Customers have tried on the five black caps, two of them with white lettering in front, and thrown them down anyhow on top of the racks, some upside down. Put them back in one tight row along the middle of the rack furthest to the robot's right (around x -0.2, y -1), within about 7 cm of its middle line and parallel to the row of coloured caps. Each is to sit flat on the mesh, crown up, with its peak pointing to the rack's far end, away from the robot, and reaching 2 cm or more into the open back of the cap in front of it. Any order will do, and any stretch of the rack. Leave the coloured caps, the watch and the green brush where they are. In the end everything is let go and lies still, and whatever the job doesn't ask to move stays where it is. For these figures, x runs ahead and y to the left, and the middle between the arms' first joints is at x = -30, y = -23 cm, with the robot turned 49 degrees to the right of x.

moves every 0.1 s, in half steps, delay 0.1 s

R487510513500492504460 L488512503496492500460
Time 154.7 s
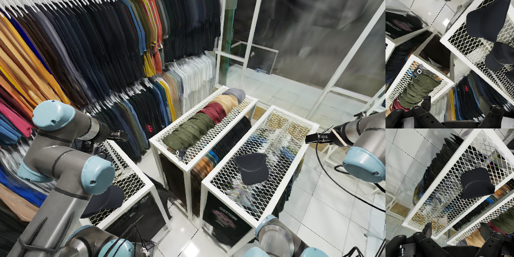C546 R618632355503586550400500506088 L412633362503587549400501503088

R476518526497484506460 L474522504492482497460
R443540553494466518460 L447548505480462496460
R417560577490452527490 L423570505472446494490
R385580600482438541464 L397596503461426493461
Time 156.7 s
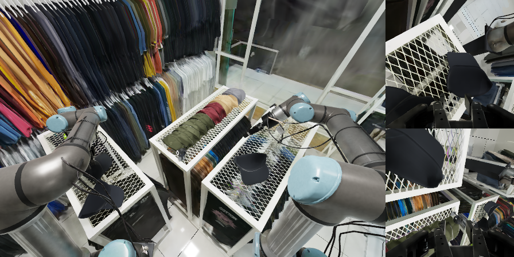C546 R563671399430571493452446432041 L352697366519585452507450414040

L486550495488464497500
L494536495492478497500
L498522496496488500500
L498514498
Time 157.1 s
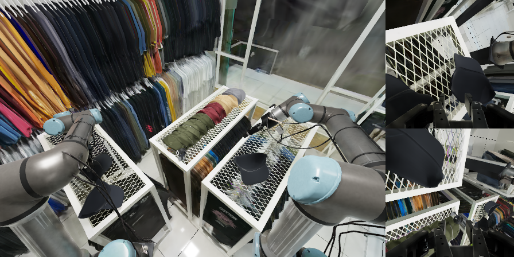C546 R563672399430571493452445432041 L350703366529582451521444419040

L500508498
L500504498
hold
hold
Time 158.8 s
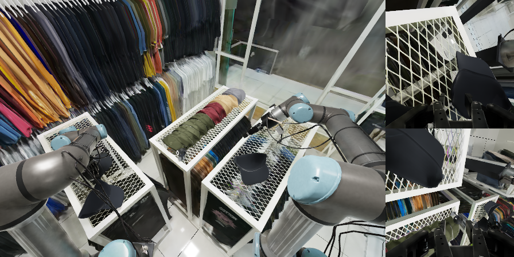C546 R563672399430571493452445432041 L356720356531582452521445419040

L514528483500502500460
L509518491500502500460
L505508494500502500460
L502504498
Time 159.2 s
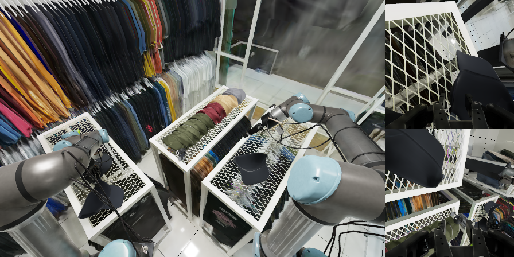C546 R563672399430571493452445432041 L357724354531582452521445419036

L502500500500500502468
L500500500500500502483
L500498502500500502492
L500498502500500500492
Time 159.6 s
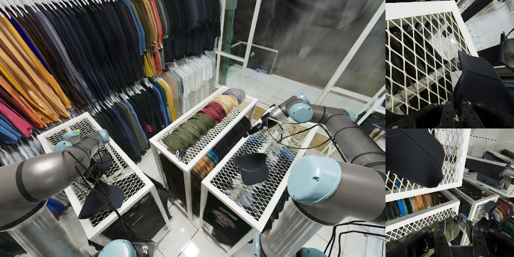C546 R563672399430571493452445432041 L358725353531582452521445419008

L500498502500500500492
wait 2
L500480500
L500462500
L504438500502502498492
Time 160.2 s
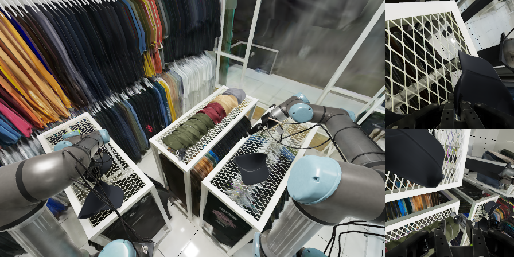C546 R563672399430571493452445432041 L358724354531582452521445419008

L508420499
L534418499505516492492
L560424497507528487492
L609434497514550477492
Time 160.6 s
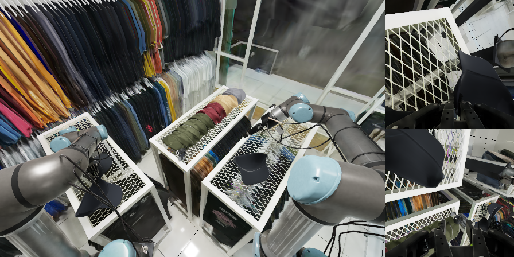C546 R563672399430571493452445432041 L359716354530582452518446418008

L649444495521570468492
L685456494528586460492
L709464492534598455492
L723466494540606453492
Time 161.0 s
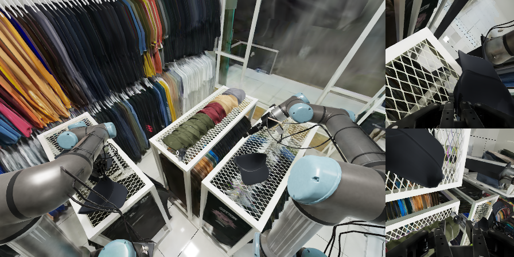C546 R563672399430571493452445432041 L375708354528583451490452413008

L729468496546608454492
L733462500552608456492
L733458504556606457492
L732450506560604457492
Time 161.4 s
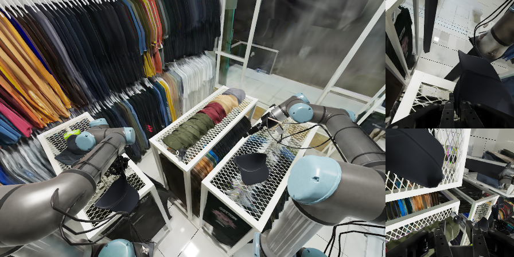C546 R563672399430571493452445432041 L402704354523587456446474420008

L732444508562602455492
L730438508564598453492
L730434506566596452492
L731430502567594450492
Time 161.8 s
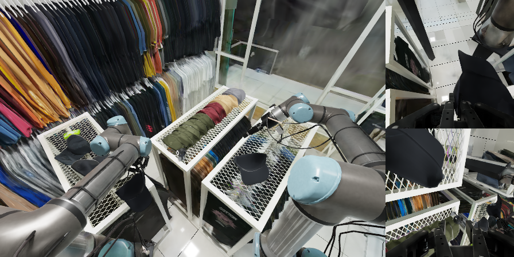C546 R563672399430571493452445432041 L430697356523592470415504448008

L731428500567594448492
L731432496565594445492
L731436494563596443492
L729450496563598441492
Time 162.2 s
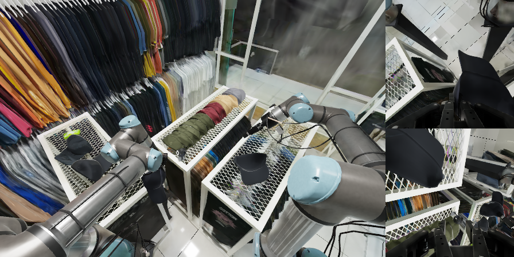C546 R563672399430571493452445432041 L458689357534593485406533489008

L727464498561600441492
L723482503561600441492
L718498505561600441492
L712506507563596441492
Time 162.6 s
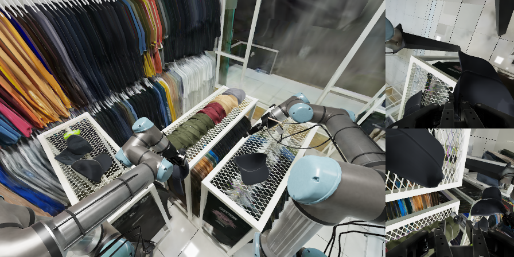C546 R563672399430571493452445432041 L485683357552585490422551537008

L706512506563592441492
L689506499561582445492
L675500493559574447492
L650490487550560454492
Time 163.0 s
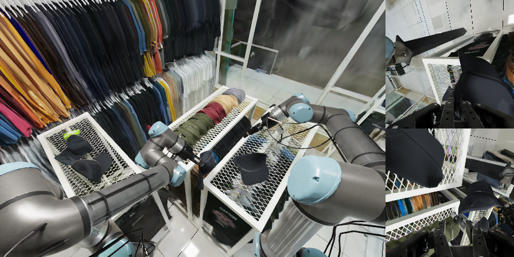C546 R563672399430571493452445432041 L510684358567573488457551574008

L628480481544548460492
L600478481533536469492
L576478483524526476492
L549484486516516483492
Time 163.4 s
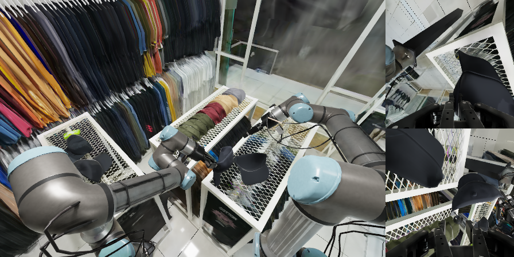C546 R563672399430571493452445432041 L526682357576563486483541590008

L529492492509510489492
L514496495505504494492
L506500499
hold
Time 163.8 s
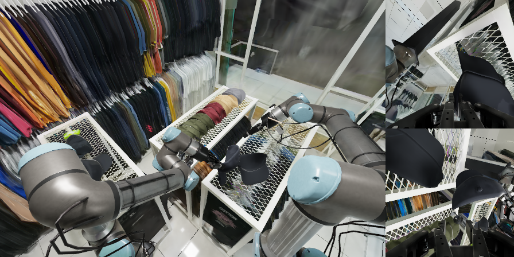C546 R563672399430571493452445432041 L531680355579560485490537593008

hold
hold
hold
hold
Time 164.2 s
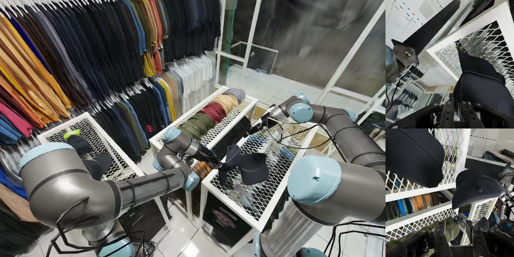C546 R563672399430571493452445432041 L531680355579560485490536593008

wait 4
R486514499
R470530497
R446556493502496504500
R425580489503494506500
R423586487505494508500
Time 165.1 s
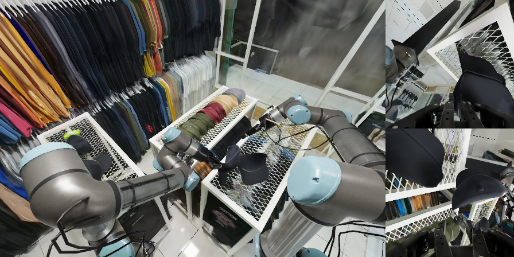C546 R560675399429571493452446431041 L531680355579560485490537593008

R425588487505494508500
R435578486503496506500
R445566485501498506500
R455556486
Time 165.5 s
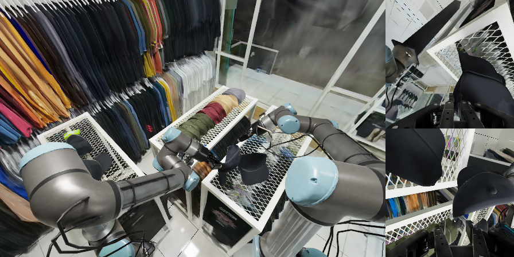C546 R551684397427568493455446429041 L531680355579560485490537593008

R461546487
R473534490500500502460
R481522492500500500460
R488514495500498500460
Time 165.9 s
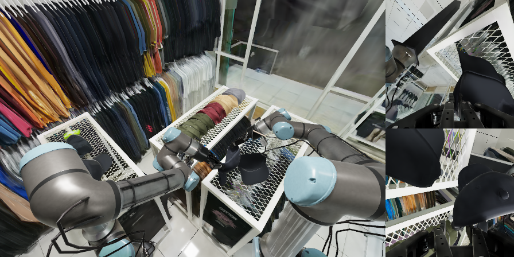C546 R547690396427567493456445429041 L531680355579560485490537593008

R492508497
R496506498498500500471
R498506498498500500486
R496504496498500500494
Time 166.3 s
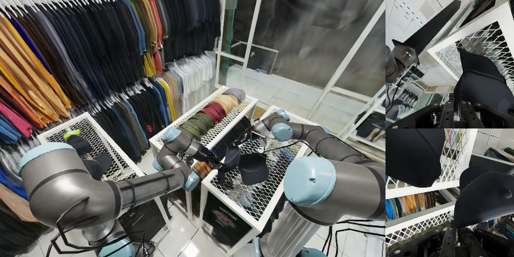C546 R546691396427568493456446428006 L531680355579560485490537593008

R496504496498500500494
R496502496498500500495
R496502496
R496502496
R496502496
R496502496
R496502496
R496502498
R496502498 L502502502500500500532
R496502496 L502502500500500500532
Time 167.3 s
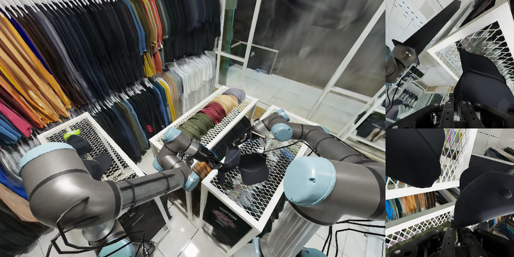C546 R546691396427568493456446429006 L531680355579560485490537593008

R498502496 L502502500500500500532
R498502496 L502502500500500500532
L486490503500500500528
L469480505500500500511
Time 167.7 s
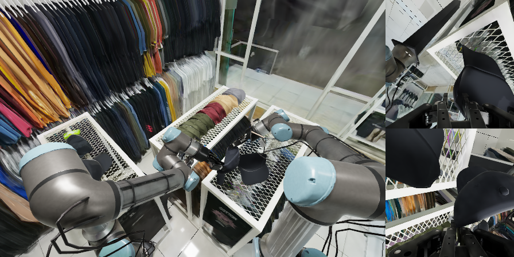C546 R546691396427568493456445429006 L531680355579559485490536593034

L441456511
L414434517
R509484493503494492495 L400430523498498502500
R518468483507486487495 L391432527496494502500
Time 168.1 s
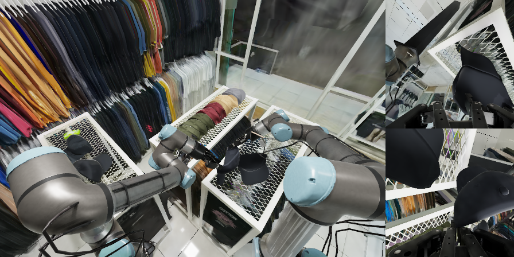C546 R546691395427568493456445429006 L525676357579560485490536593040

R548436474516476473495 L372456541485480507500
R577408467527466464495 L355480553475466510500
R619392466538458453495 L329508569463448515500
R653382469547450446495 L308530580452436518500
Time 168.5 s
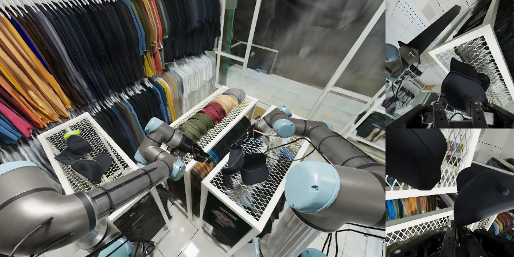C546 R551686393434575491458453422006 L510670361578561487483540590040

R674400485549446442495 L292546580444424519500
R683420500552444438495 L282558577438418519500
R682456530548438436495 L277564571434412516500
R682488556544436432495 L272568564433408514500
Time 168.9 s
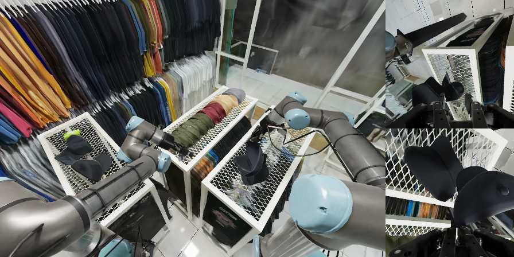C546 R570674390455589495469479407006 L487674372576565497456556570040

R676522596541430427495 L268568556431404512500
R672548627539428423495 L267570550429402510500
R659568658535426423495 L263568541429402506500
R647580680533428421495 L262564533429400504500
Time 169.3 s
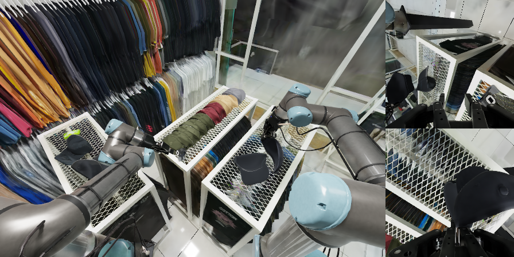C546 R591676400483598503494502400006 L459682379571570507432567530040

R633580696531430420495 L261558527430400500500
R622580707531432418495 L259554523430398496500
R614576715531434416495 L258550517432398492500
R605574718531436416495 L256546511433398490500
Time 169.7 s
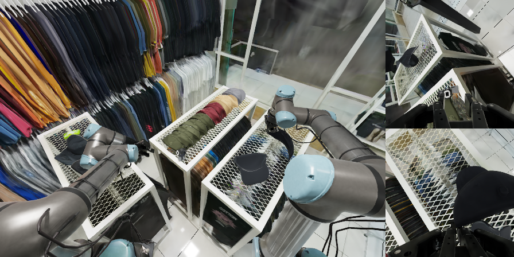C546 R608686422513598516526512404006 L431689383566573515429568480040

R591580703527444420495 L257542505435400486500
R578588686525452424495 L255540501437400484500
R561606650520464437495 L256538495439402483500
R546620620517472449495 L254536488441402481500
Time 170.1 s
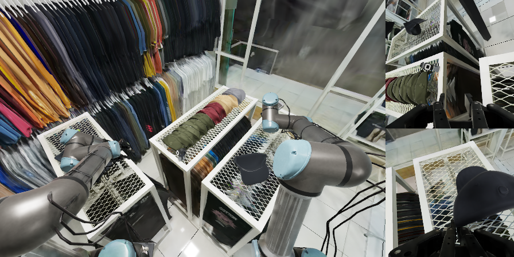C546 R620696447538586533552509415006 L402694385562575522450559437040

R531622583513482463495 L254534484446404479500
R519620556508488475495 L255532478450406478500
R511600533505492484495 L255532474454410476500
R504582518503496492495 L255532472456412474500
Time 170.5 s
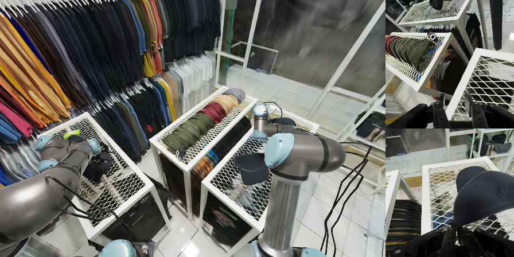C546 R624711458549577542561504421006 L372698384558576529486544412040

R501554510 L256534469460416474500
R500534504 L256536469462418473500
R500518504 L256538467468420473500
R498510502 L258540467470422473500
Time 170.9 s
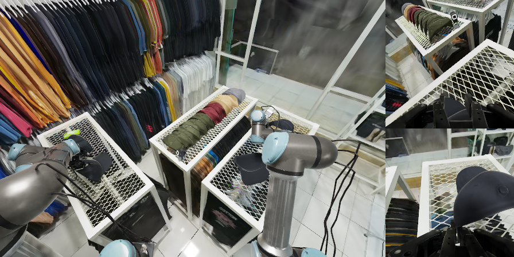C546 R625718460550575543562503422006 L343702381554576536522528407040

R498504502 L264544469476426476500
L268548472478430476500
L289554475484438480500
L307556481488444481500
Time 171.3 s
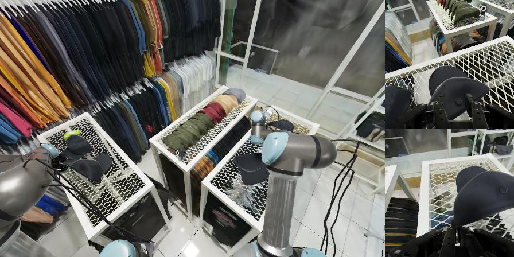C546 R625719460550575543562503422006 L315707377550575544553515416040

L340560490491454485500
L368560498493462487500
L409556508495474492500
L443550513497482494500
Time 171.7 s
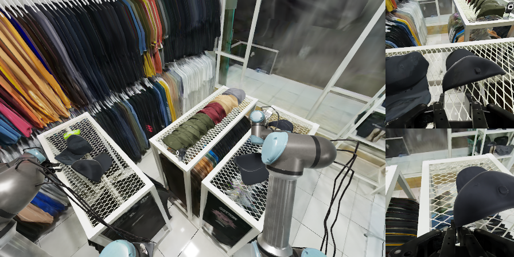C546 R625719460550575543562503422006 L294713376545574550569507428040

L469538511498490496500
L485526509500494498500
L493516505
L498508502
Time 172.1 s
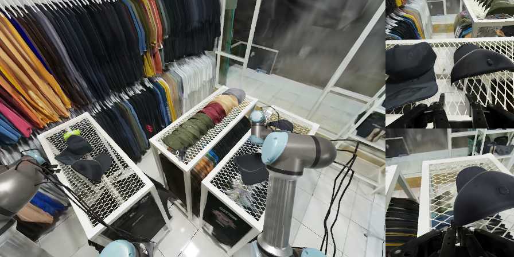C546 R625719460550575543562503422006 L289718377543574552573505432040

L500506500
L500504500
L502504498
hold
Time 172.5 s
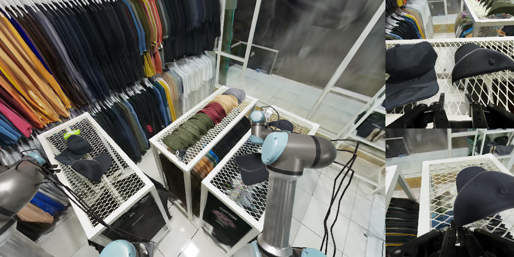C546 R625719460550575543562503422006 L289719378543573553574506433040

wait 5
R500516500504506496495 L507512511
R500532498507512495495 L516526521
R500550498508514495495 L533550539
R498568498507512495495 L547568554500498500500
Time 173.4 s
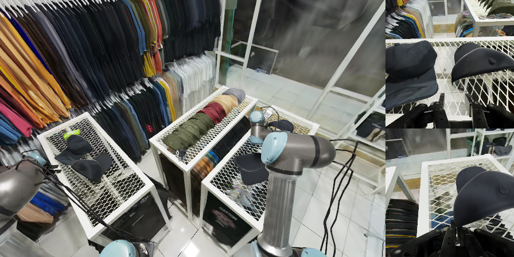C546 R625720460552574543561503421006 L289720378543573553574505433040

R498566498504510496495 L553572561
R498562498502506496495 L555570561
R498554498 L549558555
R498546500 L544548550
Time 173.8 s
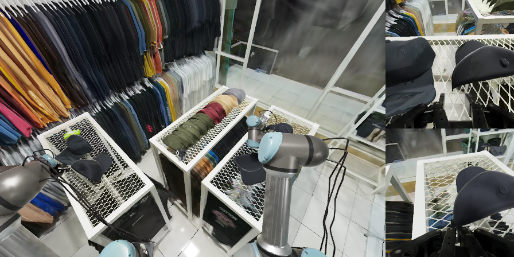C546 R625727460555572542557504418006 L295728385542573553574505433040

R498532500 L537538541
R498522500 L531530537
R498514500500500500523 L522520528502500500460
R498510500500500500523 L516514520502500500460
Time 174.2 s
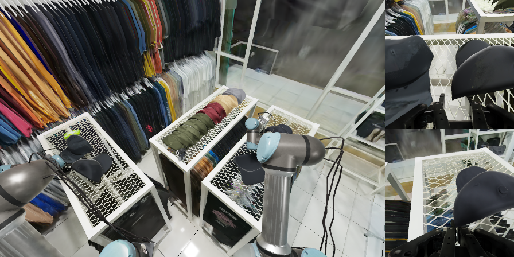C546 R625731460556572542557504418006 L300733390542573553575505434040

R498506500500500500523 L509508511502500500460
R498504500500500500523 L505504507
R500502500500500500513 L504502504500500500469
L504502504500500500484
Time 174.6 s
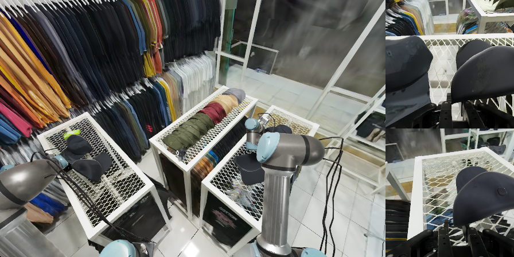C546 R625732460556571542557504418029 L301734391542573554575506434012

L502500502500500500493
L502500502500500500493
L500500500500500500493
hold
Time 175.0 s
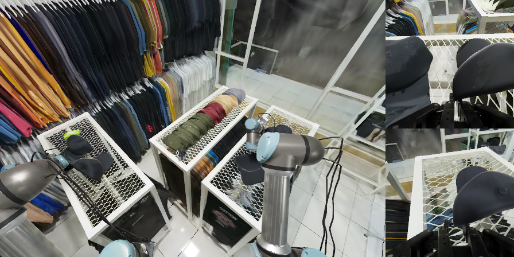C546 R625732460556571542557504418029 L301734392542573554575506434008

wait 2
R489490491 L500480500
R477480482 L500460500
R457460466 L506434503
R440442453 L507410509500500500493
R447424443494496503500 L536400529496502500493
R457410436485494507500 L562398546494504497493
